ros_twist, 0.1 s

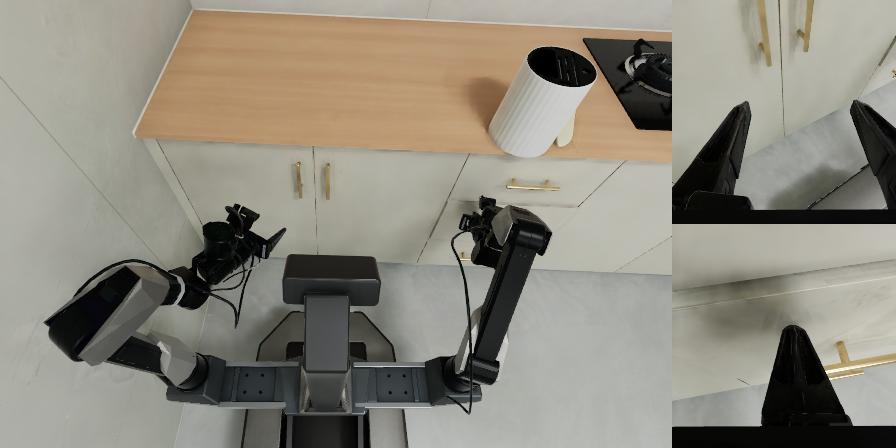R 463 -460 -75, 85 -18 -49, -21 -98 0, 0. L 296 143 112, 81 -48 -34, -51 -86 1, 74. Camera -165 0 836, 54 -2 -84, 0 -100 3

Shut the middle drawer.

right_twist: {linear: {x: 0.024, y: -0.003, z: 0.004}, angular: {x: -0.01, y: 0.00, z: 0.04}}
right_gripper: {position: 0.000}
left_twist: {linear: {x: 0.000, y: 0.000, z: 0.000}, angular: {x: 0.00, y: 0.00, z: 0.00}}
left_gripper: {position: 0.075}
